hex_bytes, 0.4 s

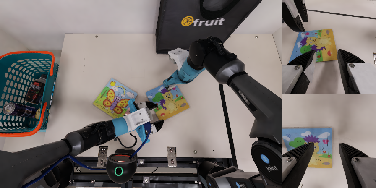R 153 536 199, -4 100 1, 91 4 42, 57. L 62 540 69, 82 49 30, 35 0 -94, 50. Camera 585, -1 96 28, 100 1 0

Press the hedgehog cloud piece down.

7F88A27AE7FF7EF7EF5B681F79D7DD8048048085B5
